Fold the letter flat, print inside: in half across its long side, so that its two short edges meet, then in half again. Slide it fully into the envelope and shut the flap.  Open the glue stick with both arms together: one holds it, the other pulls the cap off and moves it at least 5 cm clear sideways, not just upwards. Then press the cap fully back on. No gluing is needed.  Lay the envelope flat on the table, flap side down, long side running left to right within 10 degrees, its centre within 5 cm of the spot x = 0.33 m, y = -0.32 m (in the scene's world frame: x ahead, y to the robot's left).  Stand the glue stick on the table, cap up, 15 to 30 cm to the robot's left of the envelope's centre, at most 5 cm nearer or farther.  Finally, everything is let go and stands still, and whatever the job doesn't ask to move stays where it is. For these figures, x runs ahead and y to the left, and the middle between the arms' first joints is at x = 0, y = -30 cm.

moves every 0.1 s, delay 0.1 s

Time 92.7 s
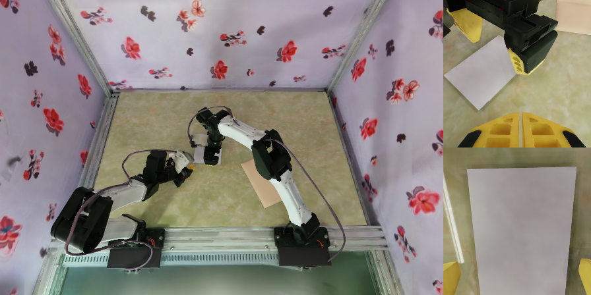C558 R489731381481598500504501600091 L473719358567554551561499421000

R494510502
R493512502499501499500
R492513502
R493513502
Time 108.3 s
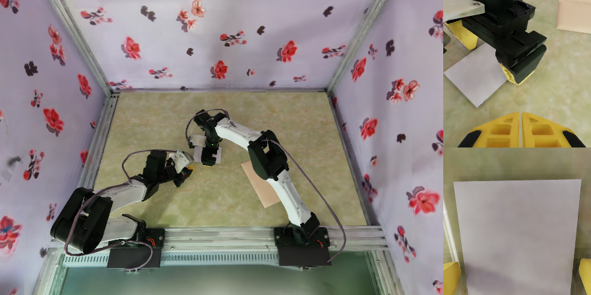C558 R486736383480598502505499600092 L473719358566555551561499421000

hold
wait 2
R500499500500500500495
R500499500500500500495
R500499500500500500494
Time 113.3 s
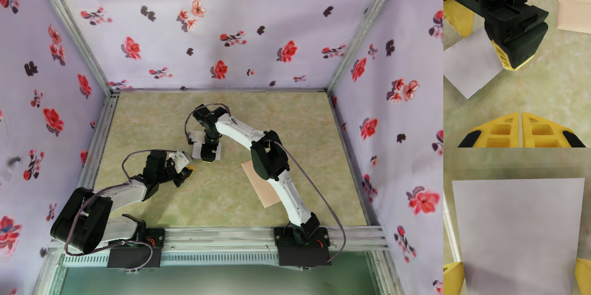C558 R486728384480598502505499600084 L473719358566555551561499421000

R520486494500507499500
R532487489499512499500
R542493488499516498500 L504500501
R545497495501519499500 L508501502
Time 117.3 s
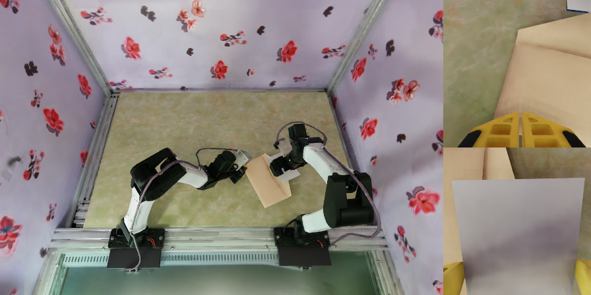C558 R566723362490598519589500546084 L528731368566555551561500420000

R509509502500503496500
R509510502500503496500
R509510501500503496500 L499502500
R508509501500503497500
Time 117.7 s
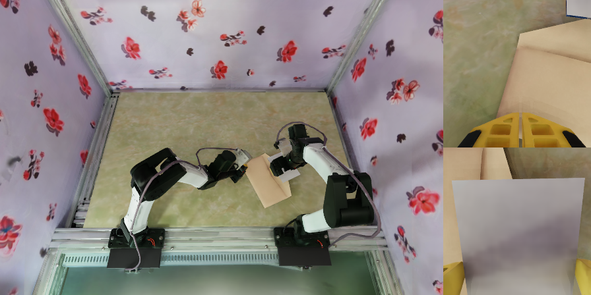C558 R567724363492598520589498545084 L528730368567555551561500421000

R505507500499502498500
R503505501
R501503500
hold
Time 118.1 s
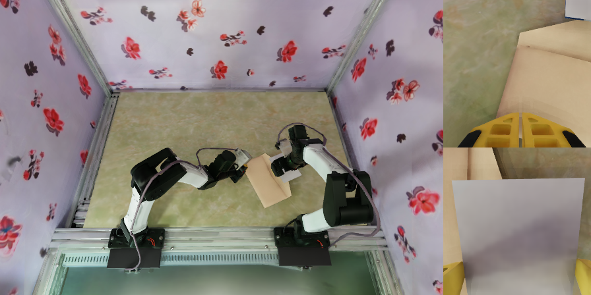C558 R569725363494598520590497543084 L528731368566555551561500421000

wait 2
R501503500 L502501500
R502507500 L505502501
R503513501 L507505503
R503517501 L508506504
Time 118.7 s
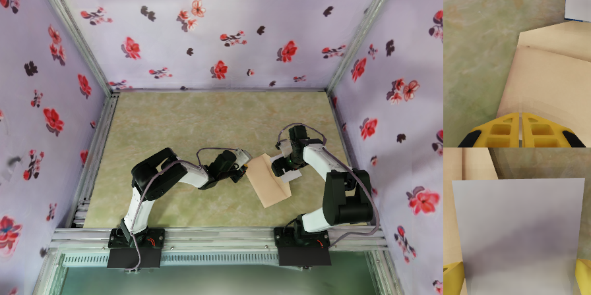C558 R570727363495598519591497542084 L529731369566555551561500421000

R502513502 L506505502
R500510503 L504504501
R498508504502498500500 L503502500
R497509502502497500500 L503502500
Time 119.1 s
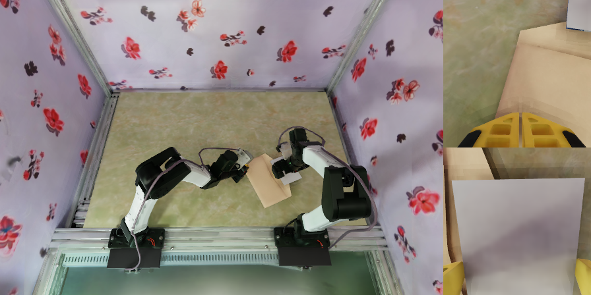C558 R571731363495598519591497541084 L529734370566556550561500421000

R497509501 L503501500
R497508501 L503503499
R497508502 L502505499
R497506502 L502505499
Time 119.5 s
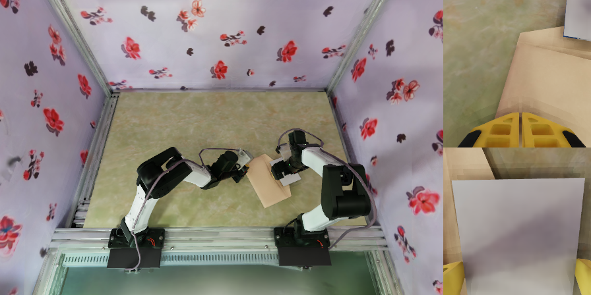C558 R571734363495598520591497541084 L530734370567554551561500421000

R497504501 L501506498
R497502501 L500508497
R497501501 L499508497
R497501500 L499508497
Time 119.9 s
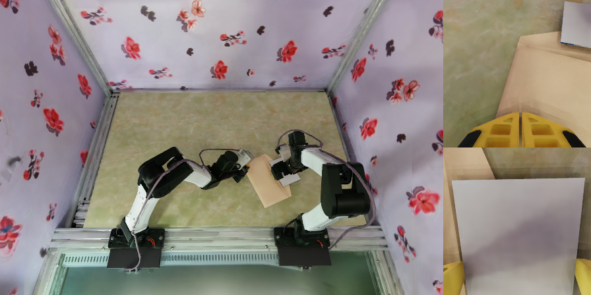C558 R570735363495598520591496541084 L531734371567553552561500421000

R497501499 L499507497
R498501499 L498508496
R498501499 L498508496
L498508496
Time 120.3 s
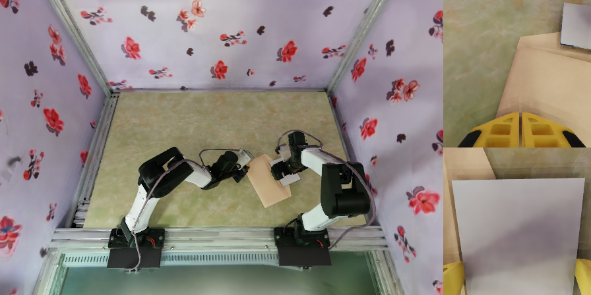C558 R571735363495598520591496542084 L531734371567553552561500421000

L498508496
L498507496
L498507496
L498507497
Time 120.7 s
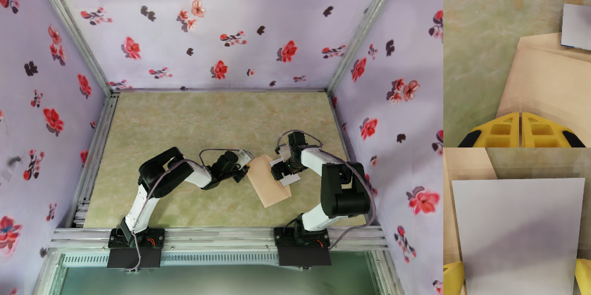C558 R571735363495598520590496542084 L531734371567553552561500421000

L498507497
L498507497
L498507497
L498506497
L498506497
R500500500500500501514 L499505498
R500500500500500501509 L499504498
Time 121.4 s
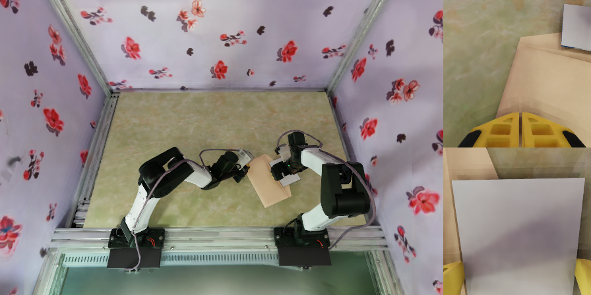C558 R570735363495598520590496543086 L531734371567553552561500421000

R500499501496500502506 L499503499
R501498501493500504500 L499503499
R501494503487500507500 L499503499
R501491503481499511500 L499503499
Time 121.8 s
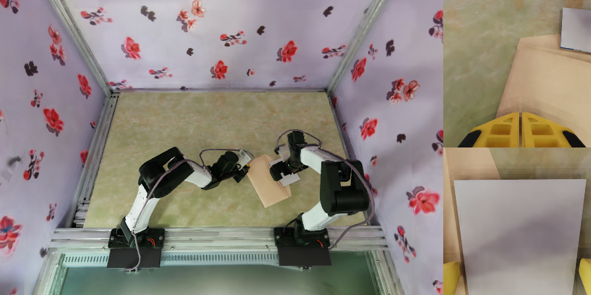C558 R570736364493598516590499544092 L531734371567553552561500421000

R502490501478499513500 L498503499
R500489495476499514500 L498503499
R498493487480499512500 L498503499
R496496484483499509500 L498502499
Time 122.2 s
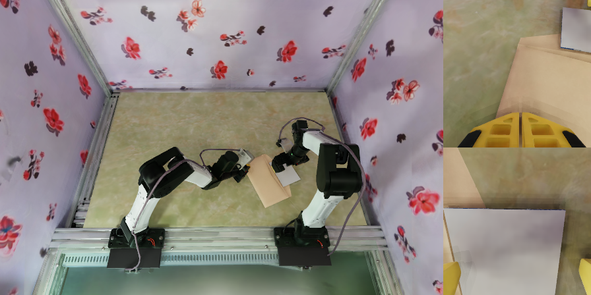C558 R571735369484599499589514543092 L531734371567553552561500421000

R497497483488499507500 L498502499
R497499484490500506500 L498502499
R497499485492501505500 L498502500
R497499485492502505500 L498502500
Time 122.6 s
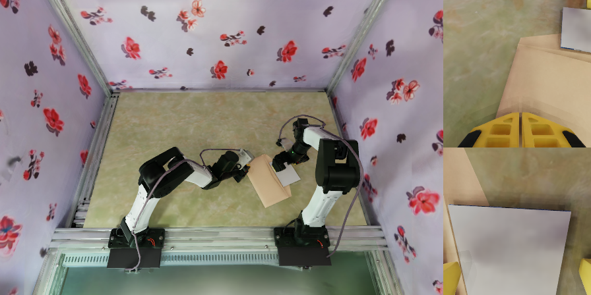C558 R571735369483598496588517545092 L531734371567553552561500421000

R497499485492502505500 L498502499
R497499485492502505500 L498502499
R497499485492502505500 L498502499
R497499485492501504500 L498502499
R497500485492501504500 L498502499
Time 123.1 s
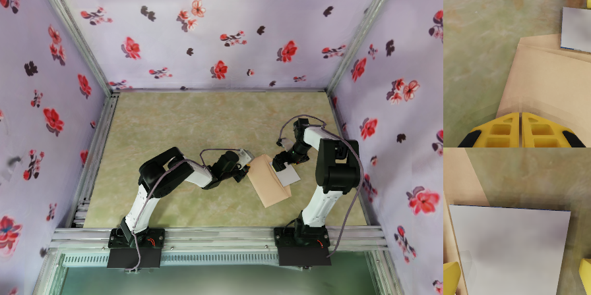C558 R571734369482598496588518544092 L531734371567553552561500421000

R497500485492501504500 L498502499
R498500486492501503500 L498502499
R498500487493501502500 L498502500
R499501489494501501500 L498502500
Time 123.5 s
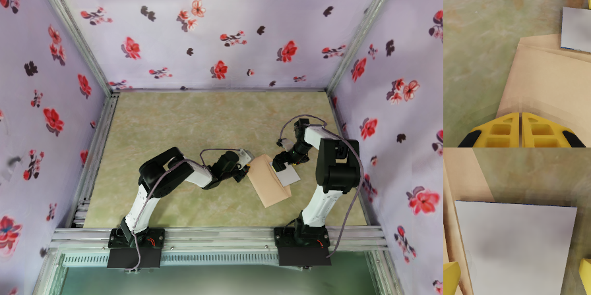C558 R571734367479597493587522543092 L531734371567553552561500421000

R500501492496501500500 L498501499
R501502494497501500500 L498502499
R501502495 L498502499
R501502495 L498502499
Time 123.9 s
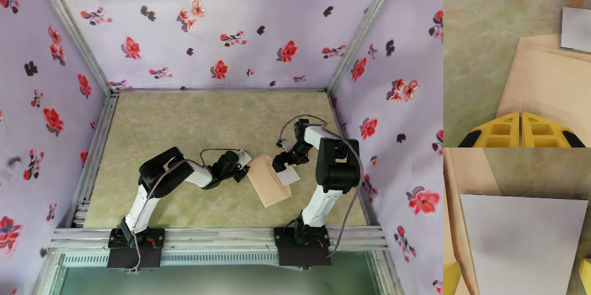C558 R570734366478597491587524543092 L531734371567553552561500421000

R501502495 L498502499
R501502495 L499502499
R499502494 L498502499
R496502493 L498502499
R490502490 L498502500
R485502488 L498502499
R482502486 L498502499
R480502485 L498502500
R482502488 L498502499
R486502491 L499502499
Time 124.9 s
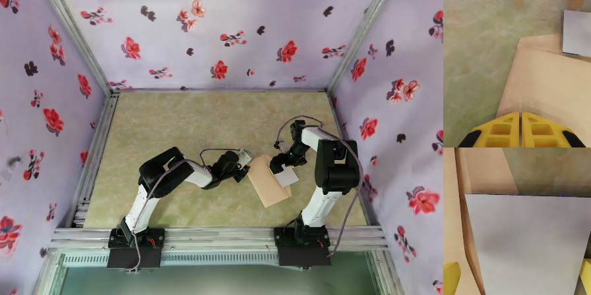C558 R567734364479597489588523542092 L531734371567553552561500421000

R488502492 L498502499
R489501493 L499501499
R490501494 L499501500
R491499495 L498502499
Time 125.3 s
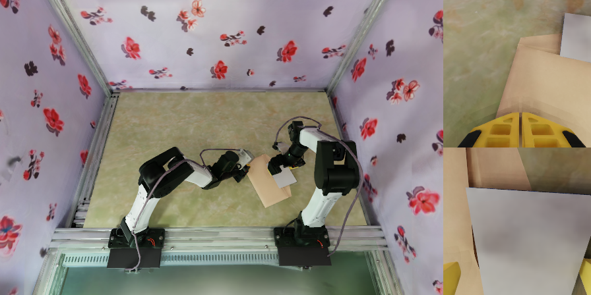C558 R566734363479597489588524540092 L531734371567553552561500421000

R491497496 L499501499
R491495495 L498502499
R491494495 L498501499
R492493497 L498501500
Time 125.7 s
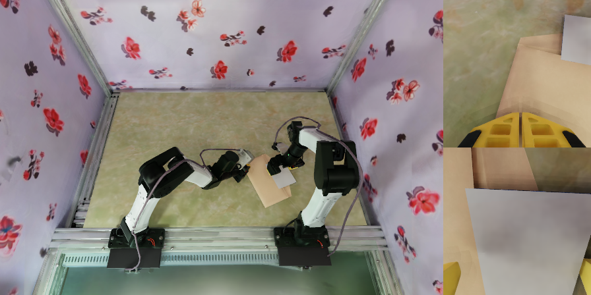C558 R564734362478597487588525540092 L531734371567553552561500421000

R493492498 L499502499
R495492500503499499500 L498502499
R496493503504499499500 L498502499
R497493505506499498500 L498502499
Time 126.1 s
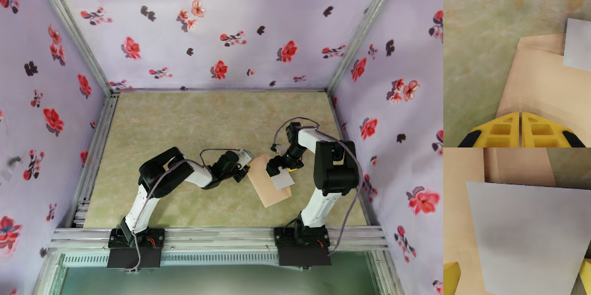C558 R564733359478596484588527539092 L531734371567553552561500421000

R497493507507500498500 L499502499
R497493508507500498500 L498501499
R499493509507500499500 L498501500
R499495510506499499500 L499501499
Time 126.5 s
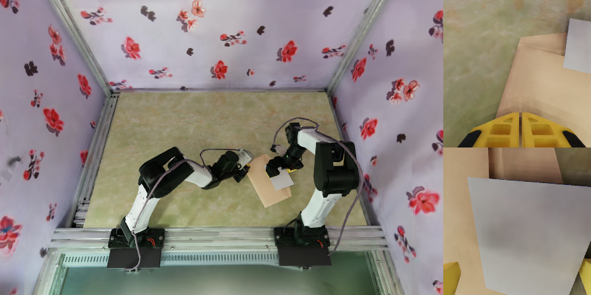C558 R563732359478596485588526539092 L531734371567553552561500421000

R499497509506499499500 L499502499
R499499509505499499500 L498502499
R502499508504500499500 L499501499
R503500505 L498501499
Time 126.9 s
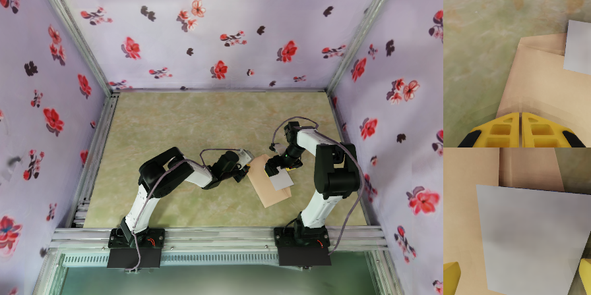C558 R562731360478597488588525541092 L531734371567553552561500421000

R503501502 L498502499
R503501501 L498501500
R503501501 L499501499
R503500500 L498502499
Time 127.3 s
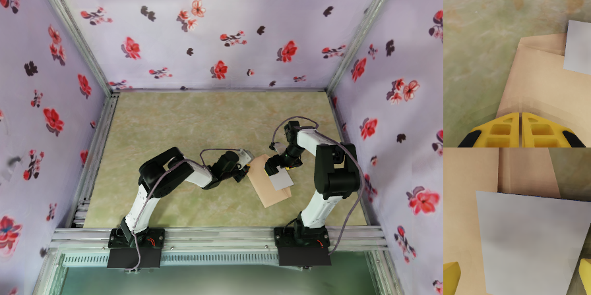C558 R562732361478597489588524542092 L531734371567553552561500421000

R502500499 L498502499
L499502499
R502500500500500499460 L499502500
R503501500500500498460 L499503500
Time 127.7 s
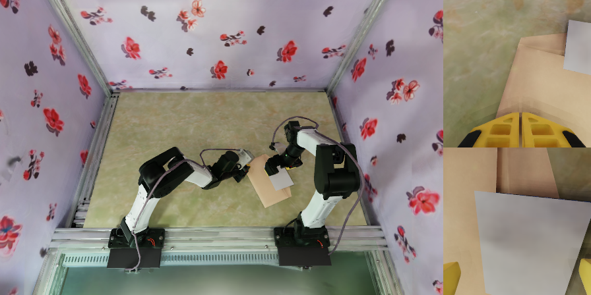C558 R562732361479597489588524542073 L531734371567553552561500421000

R505501502502500495460 L499503500
R507501503503500493460 L499503500
R509501504504500492464 L499503500
R509501504504500491484 L500503500
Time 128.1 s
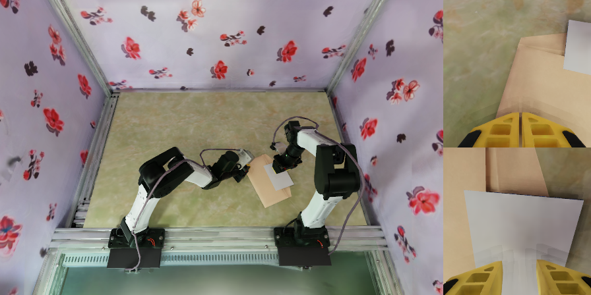C558 R564732362484598492589518542010 L531734371567553552561500421000

R509502504504500491500 L499503500
R508502504504500491500 L499503500
R508502504504499491500 L500503500
R508502505504499491500 L500503500
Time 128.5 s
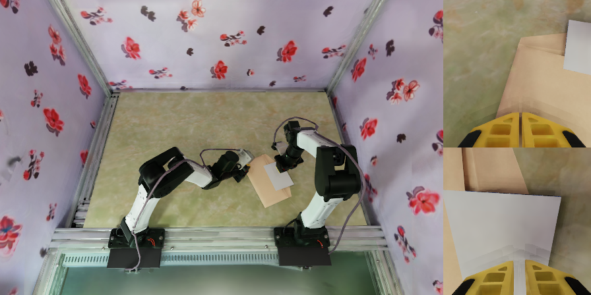C558 R567732363492600495590509542007 L531734371567553552561500421000

R507504505504499492500 L499503500
R506507504504500493500 L499503500
R504506503503500495500 L499503500
R502506503502500497500 L499503500
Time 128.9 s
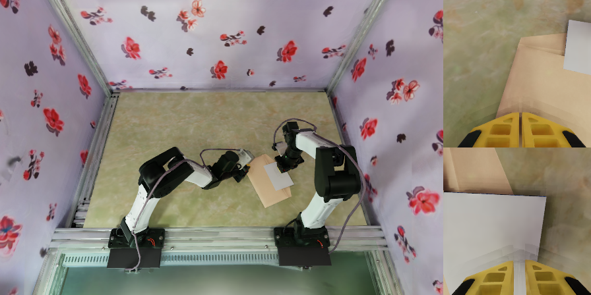C558 R569734363499600497591502542007 L531734371567553552561500421000

R500507504 L499503500
R500507503 L500503500
R500508501 L499503500
R499508500 L499503500
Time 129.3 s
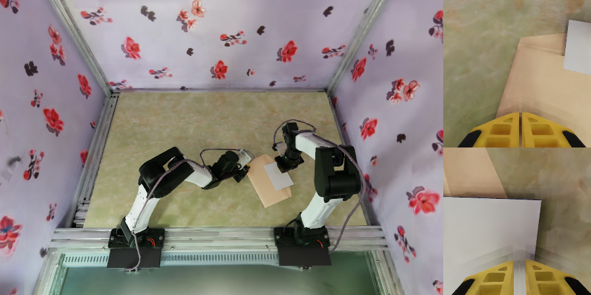C558 R569735364499600500591501542007 L531734371567553552561500421000

R499508500 L499503500
R499507499 L499503500
R499506499 L499503500
R499506499 L499503500
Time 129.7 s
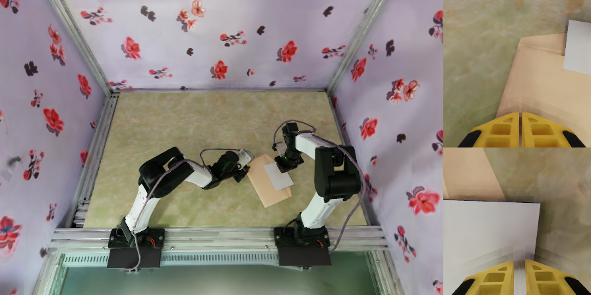C558 R569735364499600500591501542007 L531734371567553552561500421000

R499506499 L499503500
R499506499 L499503500
R499506498 L499503500
R500506498 L499503500
R500504498 L499503500
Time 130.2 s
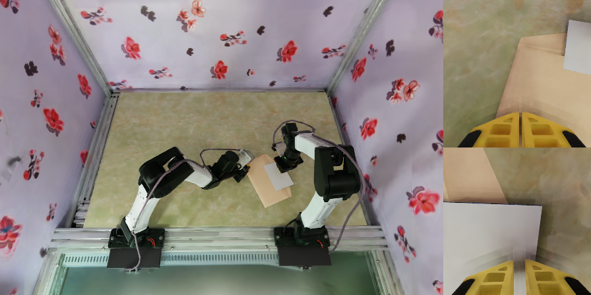C558 R569736364500600500591500542007 L531734371567553552561500421000

R501503499 L499503500
R501503499 L499503500
R500502499 L499503500
R500502499 L499503500
R500502499 L499503500
R495502496 L499503500
R491501495 L499503500
R484502491 L499503500
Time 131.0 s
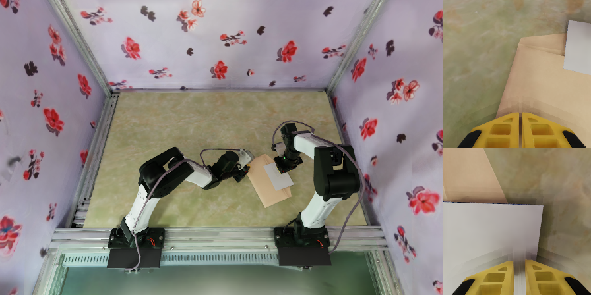C558 R569736364502600500591498542007 L531734371567553552561500421000

R479501489 L499503500
R473501486499500503500 L499503500
R472501484498500505500 L499503500
R477501485497500505500 L499503500
